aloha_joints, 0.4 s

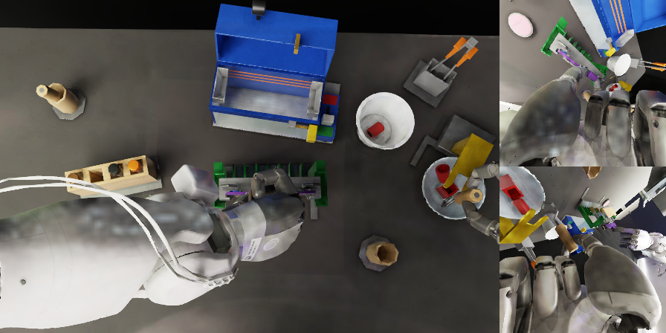R joints 84 -95 -21 111 -75 -13 11, 385 -303 177, 23 62 -75, -95 31 -3, 16, tips -50 -75 197, -47 -97 196, -29 -70 100, -9 -76 95, 9 -85 85. L joints 130 -19 -58 120 -134 -8 -17, 377 -14 191, 62 -7 -78, 2 -99 10, 20, tips -44 82 192, -42 109 192, -23 78 97, -4 79 90, 17 85 83. Camera 302 11 866, 16 1 -99, 4 -100 -1
[2.271, -0.330, -1.009, 2.090, -2.341, -0.139, -0.298, 0.20, -0.044, 0.082, 0.192, -0.042, 0.109, 0.192, -0.023, 0.078, 0.097, -0.004, 0.079, 0.090, 0.017, 0.085, 0.083, 1.459, -1.650, -0.366, 1.929, -1.305, -0.233, 0.193, 0.18, -0.050, -0.075, 0.197, -0.047, -0.097, 0.196, -0.029, -0.070, 0.100, -0.009, -0.076, 0.095, 0.009, -0.085, 0.085]

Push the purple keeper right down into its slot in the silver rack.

[2.274, -0.280, -1.045, 2.066, -2.315, -0.191, -0.310, 0.00, -0.044, 0.082, 0.192, -0.042, 0.109, 0.192, -0.023, 0.078, 0.097, -0.004, 0.079, 0.091, 0.017, 0.085, 0.083, 1.459, -1.650, -0.366, 1.929, -1.305, -0.233, 0.193, 0.00, -0.050, -0.074, 0.197, -0.047, -0.098, 0.196, -0.029, -0.070, 0.100, -0.009, -0.076, 0.095, 0.008, -0.085, 0.085]
